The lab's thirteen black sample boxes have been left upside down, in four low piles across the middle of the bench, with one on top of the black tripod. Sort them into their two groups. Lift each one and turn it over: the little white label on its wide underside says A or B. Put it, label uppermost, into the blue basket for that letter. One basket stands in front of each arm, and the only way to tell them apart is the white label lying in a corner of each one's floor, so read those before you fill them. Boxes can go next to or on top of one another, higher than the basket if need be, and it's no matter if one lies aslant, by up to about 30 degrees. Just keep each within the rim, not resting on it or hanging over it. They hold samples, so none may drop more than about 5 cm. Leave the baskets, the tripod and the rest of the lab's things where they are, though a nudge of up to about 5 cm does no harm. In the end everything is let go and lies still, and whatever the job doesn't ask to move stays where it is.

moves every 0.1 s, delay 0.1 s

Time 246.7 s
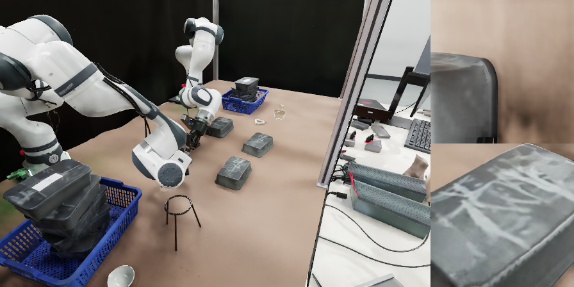C531 R451655446483560578597499522088e385523395 L463654480458562433533579552000e484529598

L500498502
L500498502
L500498502
L500498502
L500498502
L500498502
R502498504 L499498500
R505498508 L497498498
R508498512 L496498495
R510498516 L495498493
R512498518 L494498492
R514498519 L493500491
R513498515 L493500492
R513498514 L492500492
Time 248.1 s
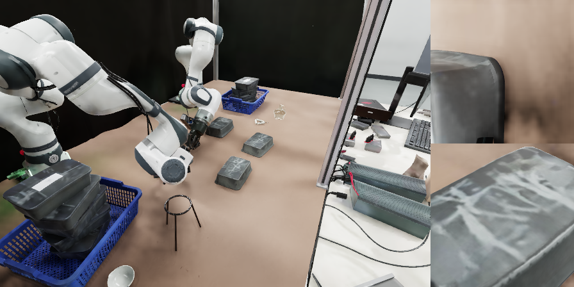C531 R451655448482561577597499524088e386523397 L463653479459562433534578552000e484529598

R513498514 L492500492
R513498514 L492500492
R514494516499504504500 L492500492
R516491518497505507500 L493500493
R517487520496507511500 L493500494
R519483522496508514500 L493500494
R519480523497510516500 L493499495
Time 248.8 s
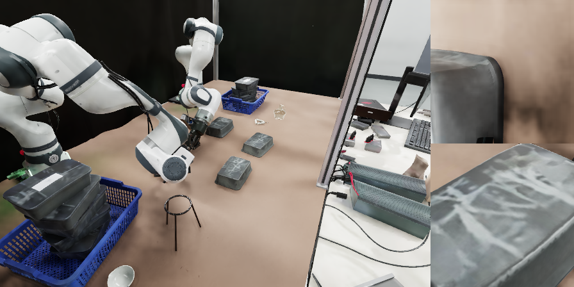C531 R452655448480563575598506520088e386522398 L464653479460563433534578552000e484529598

R519477524498511518500 L492499496
R520477524499513520500 L491498496500501503500
R520478525499514521500 L490498496500501503500
R520480525498514521500 L489497496499501503500
R521481525497515521500 L488496497499501504500
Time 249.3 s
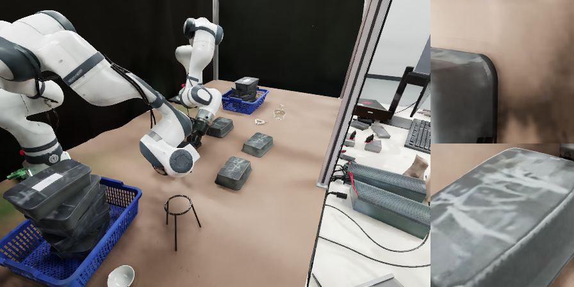C531 R452649449474562574595531506088e387520402 L466654480461564434535577554000e484529598

R521483525496516521500 L487495497499502504500
R521484525495517520500 L487495496499502504500
R521486525496518520500 L486494496498502504500
R520487524496519519500 L486493496498502504500
R520489524498521519500 L486492496498502504500
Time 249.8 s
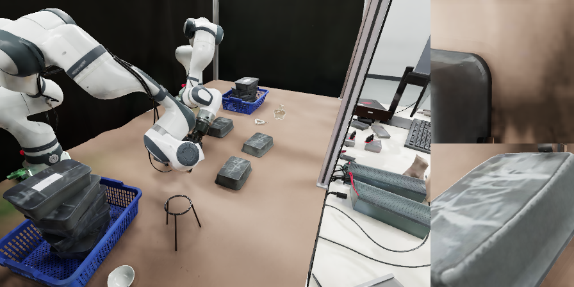C531 R453645450471562572585551490088e387518405 L466655481461564434535577554000e484529598

R520490524498522518500 L486491496498502504500
R519492523500523518500 L486491496498502504500
R518494523500524519500 L486490495498502504500
R515496523501525519500 L485489495497502504500
R513498523502525519500 L485488494497502504500
